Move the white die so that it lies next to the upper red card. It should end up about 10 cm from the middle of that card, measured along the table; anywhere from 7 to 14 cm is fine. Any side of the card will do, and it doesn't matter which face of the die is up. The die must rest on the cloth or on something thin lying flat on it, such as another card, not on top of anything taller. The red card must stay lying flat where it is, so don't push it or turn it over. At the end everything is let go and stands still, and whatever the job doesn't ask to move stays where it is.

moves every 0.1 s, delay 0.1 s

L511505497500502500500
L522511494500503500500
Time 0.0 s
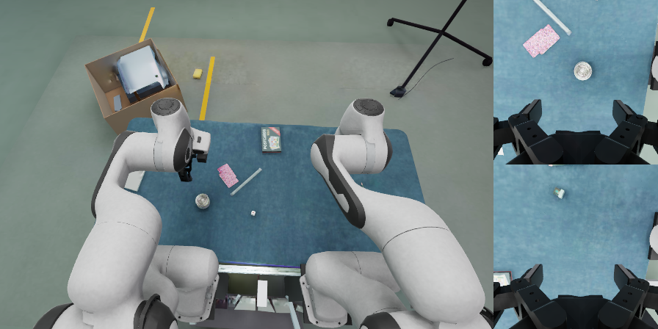C562 R568705351502600499501499400085e569620233 L445706352498600501494501400085e443621233

L534518490500504500492
L543525487500504499492
L542528486500503499495
L542530485500503499500
L540531485
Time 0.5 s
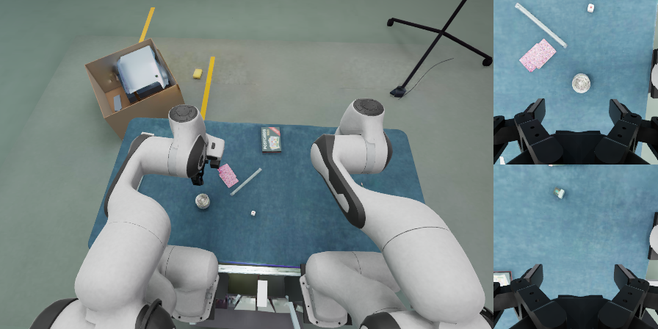C562 R568705351502600499501499400085e569620233 L457711350498600501488500401077e442621233

L540532485500502499500
L540534486500502499492
L540535486500502499492
L539536486500502499495
L538538486500502500500
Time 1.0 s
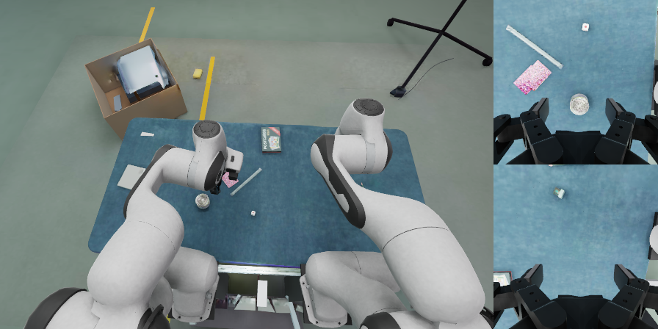C562 R568705351502600499501499400085e569620233 L472722345499600501484501401069e441620235

L537539487499502500500
L536539487499502500500
L536540487499502499493
L535542487499502499493
L534542487499502499495
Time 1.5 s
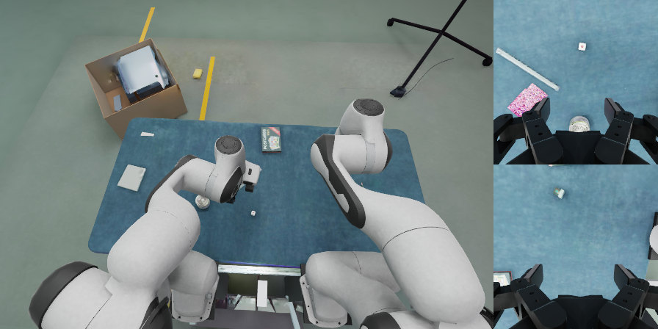C562 R568705351502600499501499400085e569620233 L485734341499600502479501402061e442617244

L532544487499502499500
L531546488498502499500
L530546488498502500500
L525545489498502500492
L521542490498502500492
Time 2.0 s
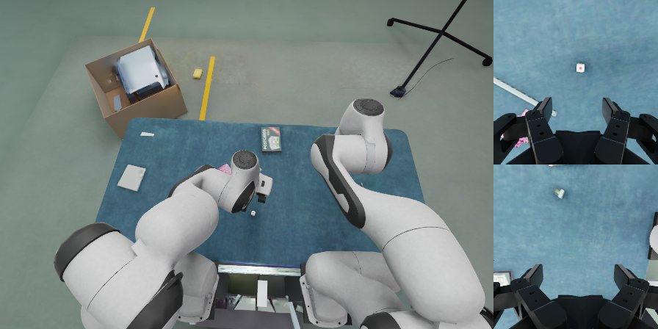C562 R568705351502600499501499400085e569620233 L495746338500600502475502403059e447614255

L517536492498501499495
L513530494
L510523496499500500500
L508519497
L506516498
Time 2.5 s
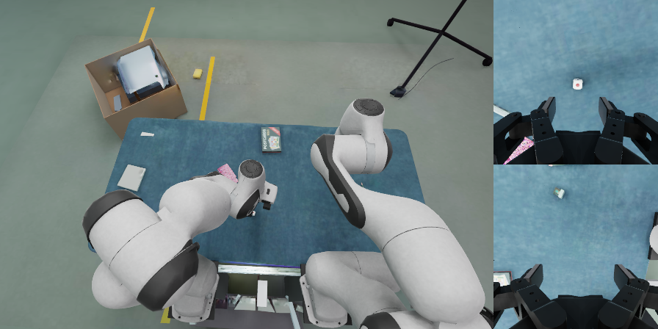C562 R568705351502600499501499400085e569620233 L499758335501600500473500404053e452613269

L505514499
L504514500
L504513500
L503514500
L502511501
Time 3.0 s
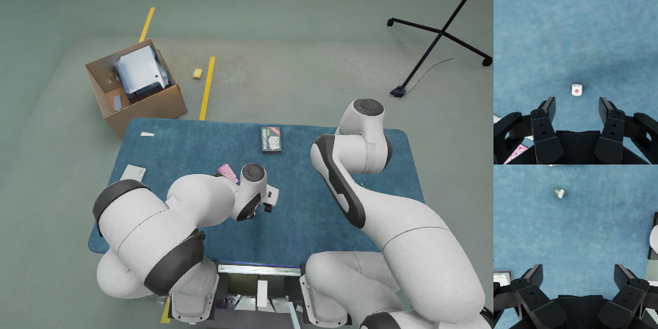C562 R568705351502600499501499400085e569620233 L501761335501600500473501404053e454613273

L502509501
L501506501
L501504501
L501503501
L501503501
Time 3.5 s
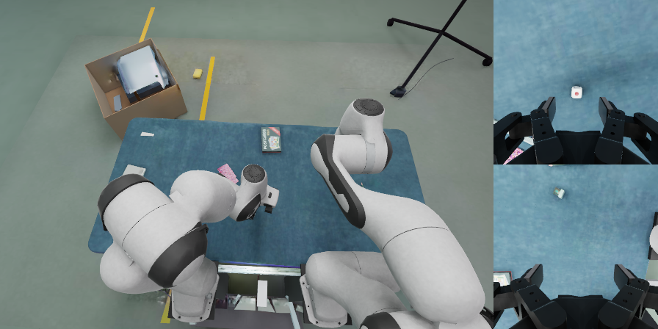C562 R568705351502600499501499400085e569620233 L501763335501600500473500404053e455613276

L501503501
L500503501
L500503500
L500502500
L500502500
L500502500
L500502500
L500502500
L500502500
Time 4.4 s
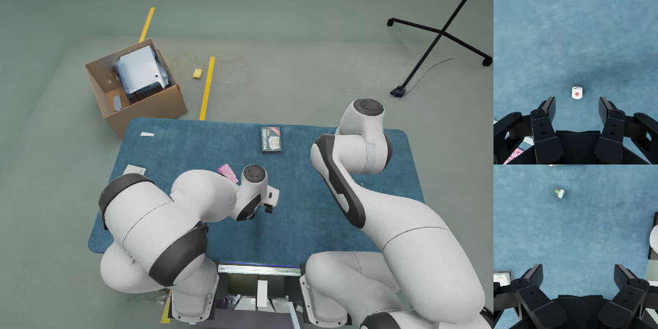C562 R568705351502600499501499400085e569620233 L501763335500600500473500404053e455613277

hold
hold
hold
hold
hold
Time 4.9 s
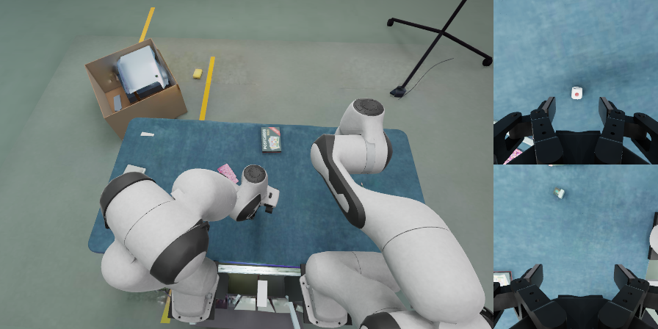C562 R568705351502600499501499400085e569620233 L501764335500600500474500404053e456614278

hold
L499508500500502500500
L498516500500503500500
L498526500500504500500
L497533498499504500500
L498533497498503499500
L499531497
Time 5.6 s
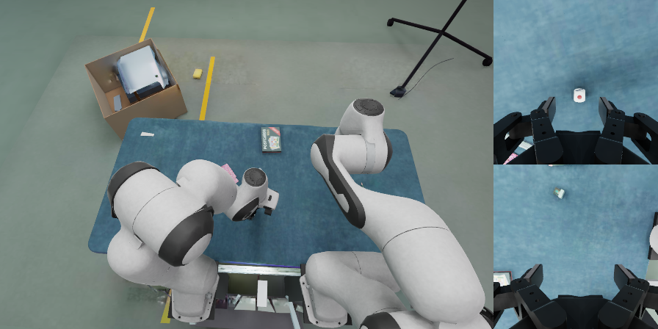C562 R568705351502600499501499400085e569620233 L501771335500600502468501405053e457615286

L499523500
L499516502
L500509502500499500460
L501504502500500501460
L502501501500500501460
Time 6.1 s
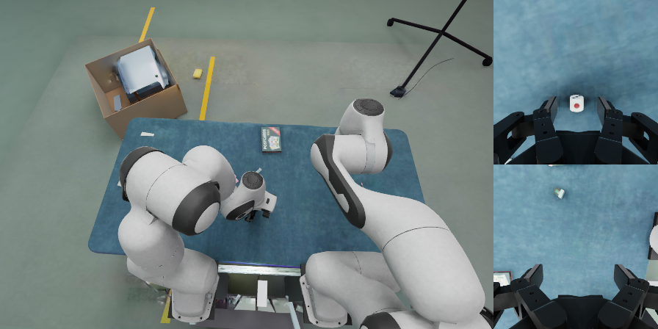C562 R568705351502600499501499400085e569620233 L500777335501600500468500405045e458618296

L501500500500500501460
L500500500500500501468
L499500499500500501477
L499500499500500501484
L499500499500500501484
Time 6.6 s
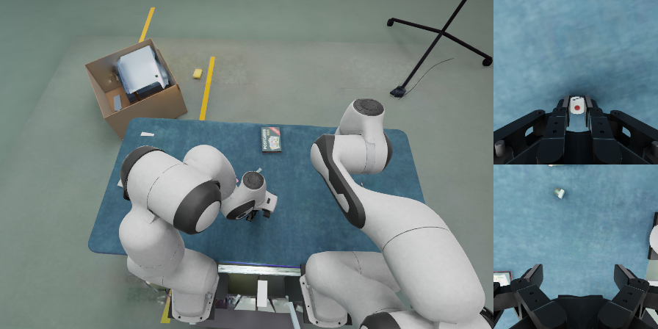C562 R568705351502600499501499400085e569620233 L501777335501600500468500405016e459619297

L499500499500500501484
hold
hold
hold
hold
L499496499
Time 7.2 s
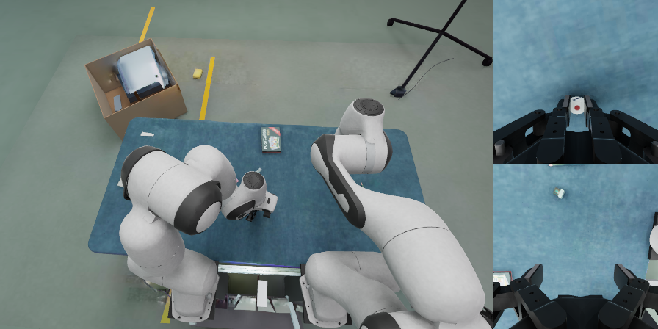C562 R568705351502600499501499400085e569620233 L501777335501600500468500405016e459618297

L498491499
L497483500
L495474501
L488466504
L482461506501502502490
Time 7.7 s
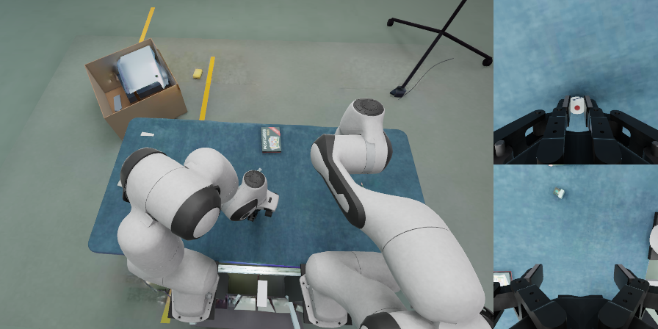C562 R568705351502600499501499400085e569620233 L502774335502600499470499405016e459617293

L478463506502502502490
L476468505502502502490
L478478501501503502490
L482487497500502502490
L485493496
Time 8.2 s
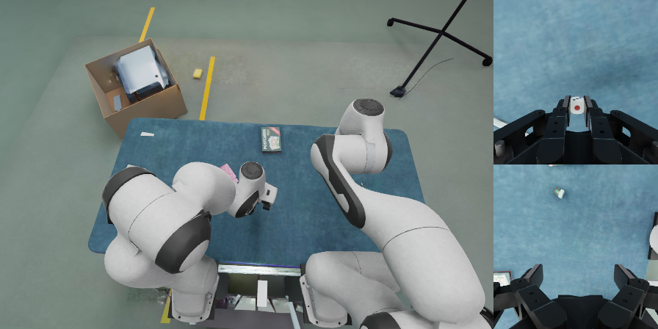C562 R568705351502600499501499400085e569620233 L500765339501600500470501405016e456614281

L487496495
L488497496
L488497496
L489496496
L489496496
L489496496
L489496496
L489496496
L490496497
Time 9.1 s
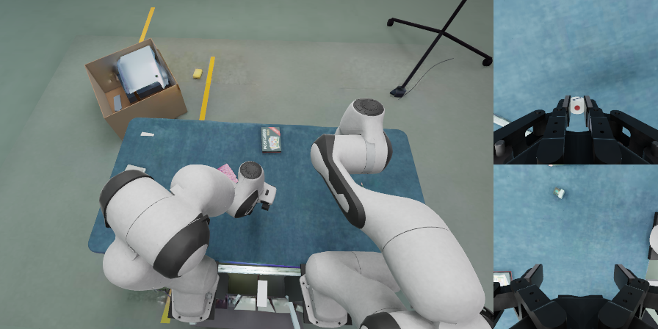C562 R568705351502600499501499400085e569620233 L498764338501600500470500405016e455614279

L493496498
L497497499
hold
hold
L502501499
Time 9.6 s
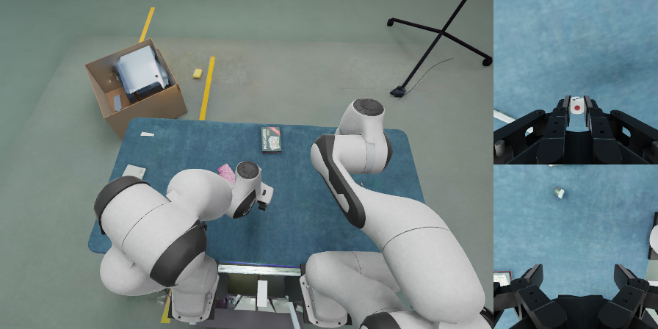C562 R568705351502600499501499400085e569620233 L496763338500600500469500405016e454613276

L502502500
L502502500
L502502500
L502501500
L502501500
L502501500
L502501500
L491501506
L481500512
L469499518
L460499523
L460498522
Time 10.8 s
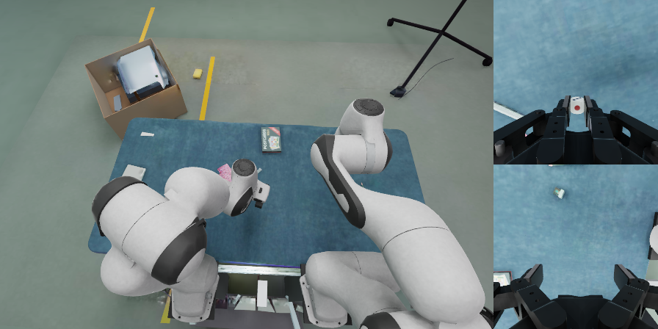C562 R568705351502600499501499400085e569620233 L491763341500600500469500405016e454613276

L459500522
L458501522
L457503523
L466504518
L468512518
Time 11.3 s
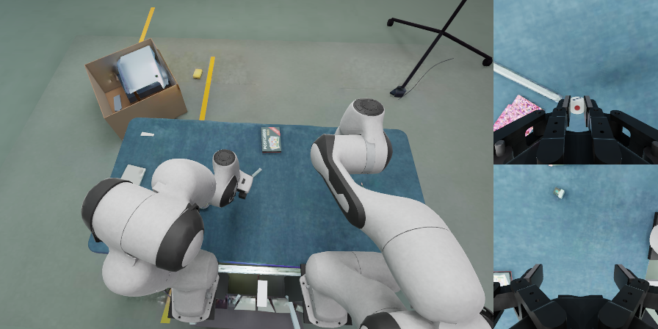C562 R568705351502600499501499400085e569620233 L476763349501600500470500405016e451613279

L473518518
L475523519
L481522519
L488525516
L494525514
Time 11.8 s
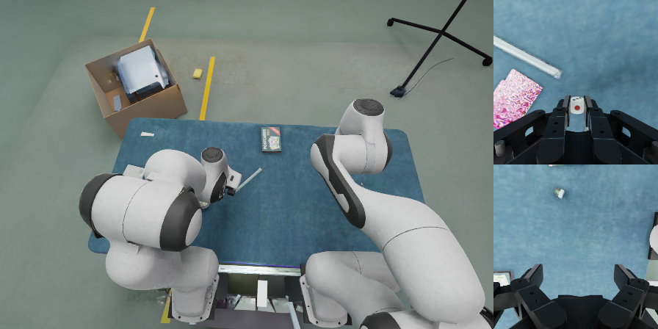C562 R568705351502600499501499400085e569620233 L466766353499600500470499405016e449614284

L497525512
L499523511
L499521511
L500518510
L500517510
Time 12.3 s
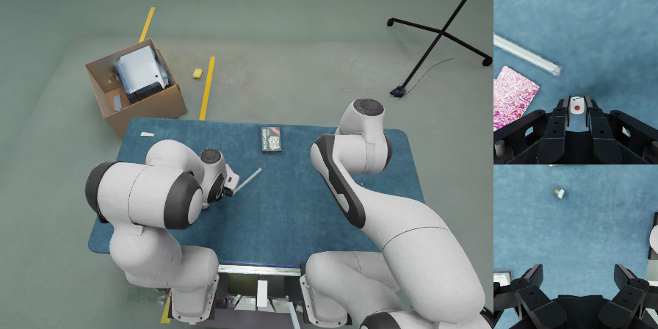C562 R568705351502600499501499400085e569620233 L464772354500600499467499406016e448616293

L501517509
L501517509
L502514508
L503512508
L504509508
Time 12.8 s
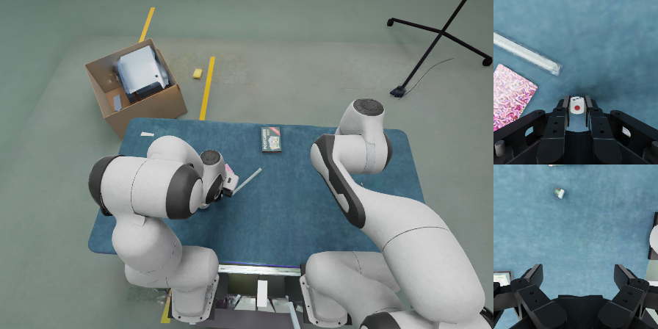C562 R568705351502600499501499400085e569620233 L463775354500600499467499405016e448617297

L504508508
L503507507
L503507507
L503507507
L503507507
L503507507
L503507507
L503507505
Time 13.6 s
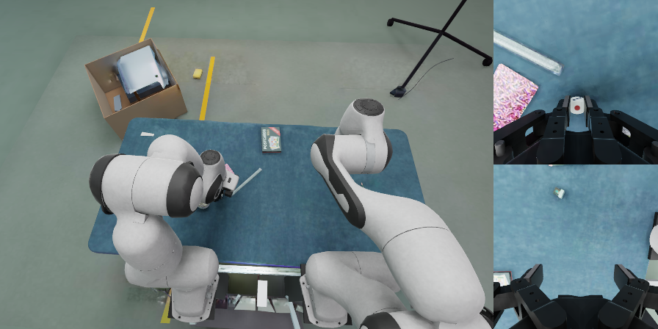C562 R568705351502600499501499400085e569620233 L463775355500600499468499405016e448618298

L504506503
L503504502
L502501501
hold
hold
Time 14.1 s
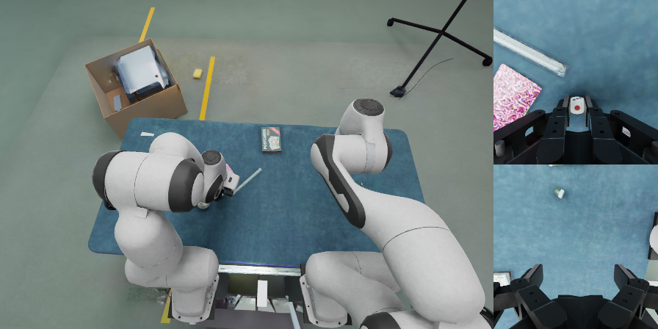C562 R568705351502600499501499400085e569620233 L464777356500600500469500405016e448619301

hold
L501500500500500500526
L501500500500500500526
L501500500500500500525
L500500500500500500517
L500500500500500500509
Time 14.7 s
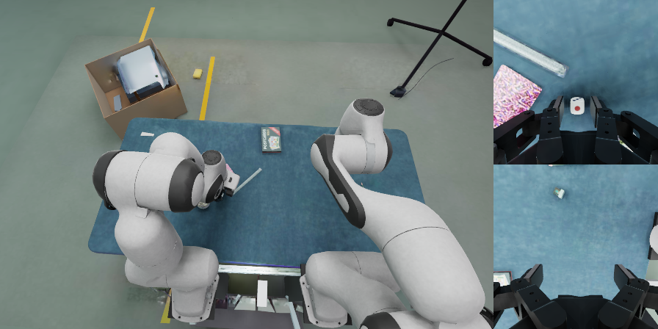C562 R568705351502600499501499400085e569620233 L464777356500600500469500405041e448619301

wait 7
L500492500
L500484500
L500467500500500500514
L499452498500501500514
L498434497500502500525
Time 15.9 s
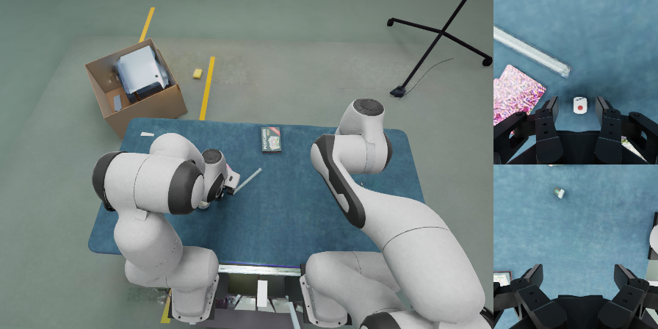C562 R568705351502600499501499400085e569620233 L465774357501600500470500405050e448618297

L495422496501502501517
L494423494501502501528
L495430491501502500522
L498452489500503500515
L499472488499503500506
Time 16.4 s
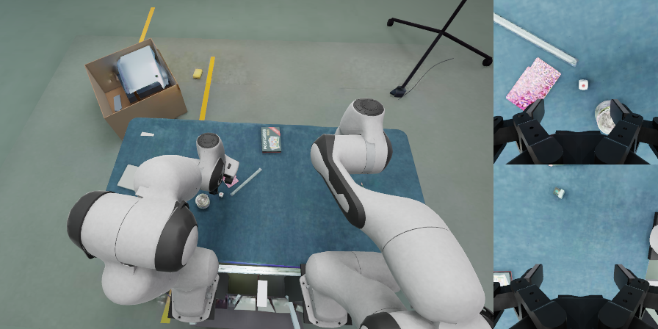C562 R568705351502600499501499400085e569620233 L465752359500600501471501404082e448613274

L500488488498502499500
L500497488498502499500
L500500489498502499500
L499500489498502499500
L499500489498502499500
L499500489498502499500
L499500489498502499500
L499499489498502499500
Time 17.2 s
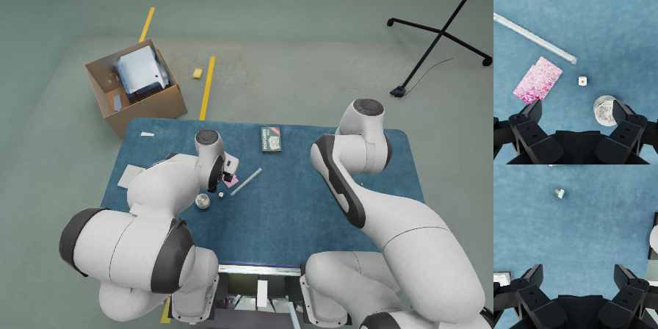C562 R568705351502600499501499400085e569620233 L465747359500600501470501405085e448613267

L499499490
L499498493
L499497495
L499496496
L499496496
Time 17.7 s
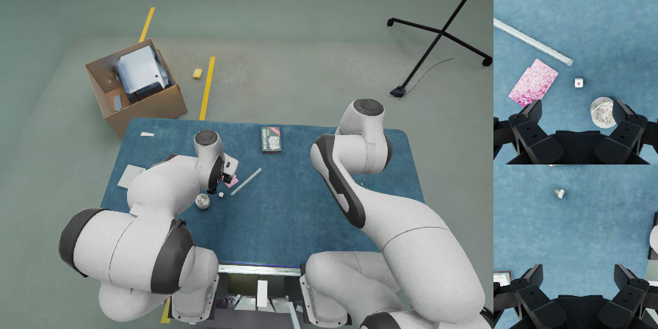C562 R568705351502600499501499400085e569620233 L464748357500600500469500405085e448613266

L499496496
L499497496
L499497496
L499497497
L499497497
L500498497
L500498497
L500498497
L500498497
L500498497
L500498497
L499498498
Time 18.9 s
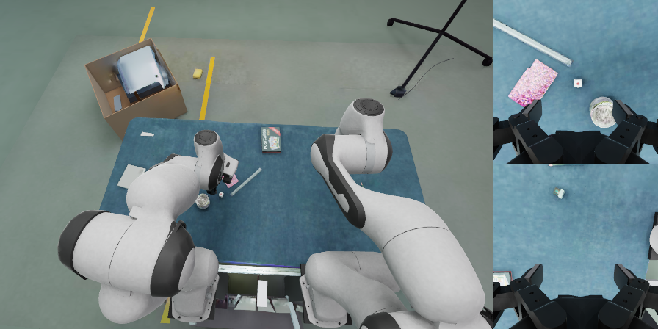C562 R568705351502600499501499400085e569620233 L465747357500600500469500405085e448613265

L499499499
hold
hold
hold
hold
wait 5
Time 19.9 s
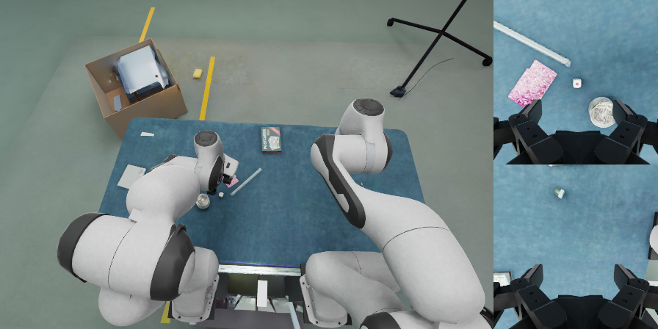C562 R568705351502600499501499400085e569620233 L465747356500600500469500405085e448613264

hold
hold
hold
hold
hold
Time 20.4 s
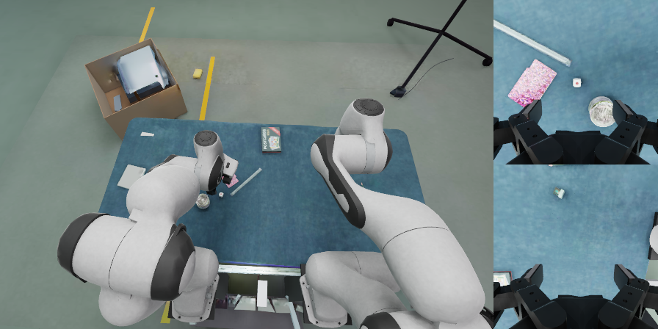C562 R568705351502600499501499400085e569620233 L464747356500600500469500405085e448613264

hold
hold
hold
hold
hold
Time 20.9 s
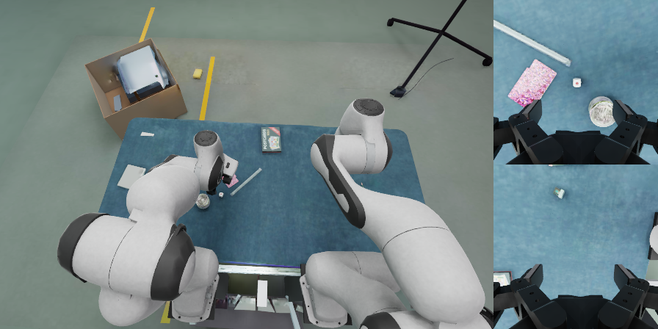C562 R568705351502600499501499400085e569620233 L464747356500600500469500405085e448613264

hold
hold
hold
hold
hold
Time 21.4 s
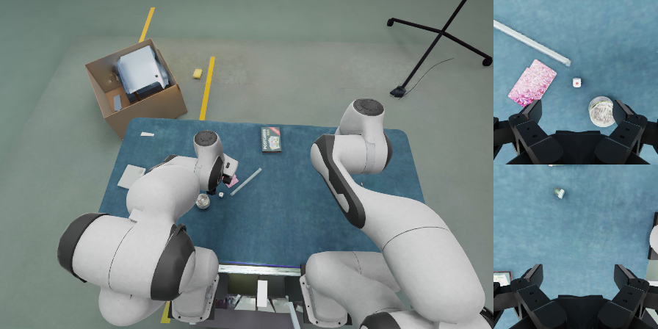C562 R568705351502600499501499400085e569620233 L464747356500600500469500405085e448613264

done
